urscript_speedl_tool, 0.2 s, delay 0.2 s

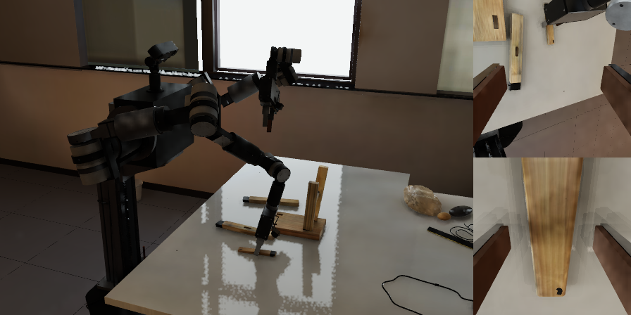R 75 888 1518, -25 97 5, -23 -1 -97, 49. L 112 522 1768, -9 82 -56, -29 -56 -78, 56. Camera 910, 0 34 94, 100 0 0

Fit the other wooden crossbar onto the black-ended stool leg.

speedl(in_tool([0.004, 0.000, 0.007, 0.02, 0.02, -0.02]), a=5) # right
rq_move(232) # right
speedl(in_tool([0.000, 0.000, 0.000, 0.00, 0.00, 0.00]), a=5) # left
rq_move(65) # left
